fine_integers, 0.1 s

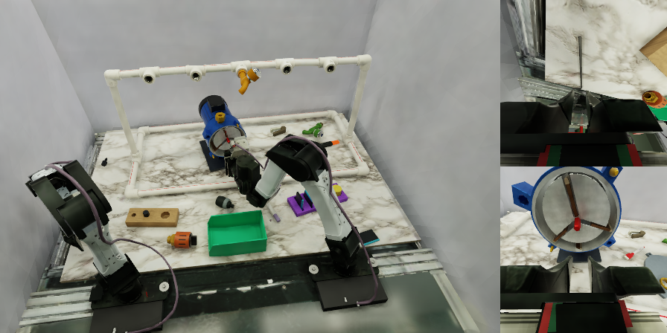R 433 -20 100, 98 19 0, 19 -98 2, 29. L 148 440 71, 0 -1 -100, 41 -91 1, 25. Camera -425 22 886, 71 -9 -70, -12 -99 0
43316,-1996,10007,-21286,-2243,-21319,2860,14790,43992,7115,30663,6573,6,2462

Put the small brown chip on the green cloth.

44704,-1294,10376,-20962,-2350,-21406,2755,14599,43895,5796,30686,6506,-25,2368
